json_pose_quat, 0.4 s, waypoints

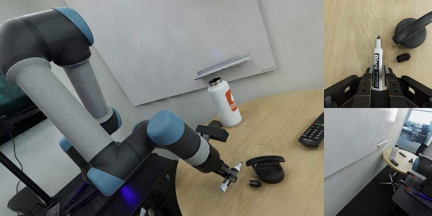R 510 212 48, 5 34 -94, 99 -16 0, 17. Camera 771 -50 455, -79 54 -31, 61 63 -48
{"arm": {"position": [0.510, 0.212, 0.048], "rotation": [0.114, -0.750, -0.638, -0.131], "gripper": 0.017}}

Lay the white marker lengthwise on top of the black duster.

{"arm": {"position": [0.429, 0.329, 0.062], "rotation": [0.102, -0.772, -0.615, -0.124], "gripper": 0.000}}
